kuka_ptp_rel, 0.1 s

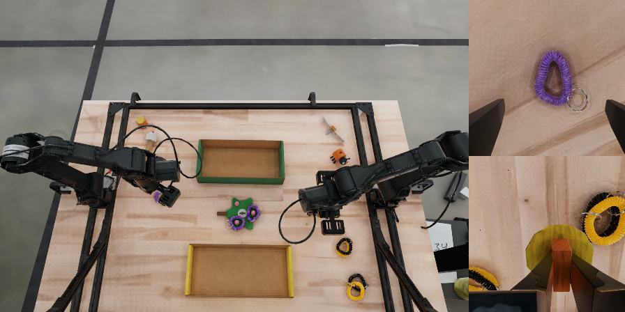R joints 13 81 48 -58 0 13, -47 -258 81, 1 1 -100, 100 -1 1, 12. L joints 6 77 38 -52 0 -54, 14 277 54, 0 0 -100, -51 -86 0, 79. Camera -301 6 1047, 41 1 -91, 0 -100 -1

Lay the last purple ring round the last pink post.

R: GRIP(0.0)
L: PTP_REL {A1 0.00, A2 0.71, A3 -0.60, A4 1.31, A5 -0.01, A6 -0.01}
L: GRIP(71.6)
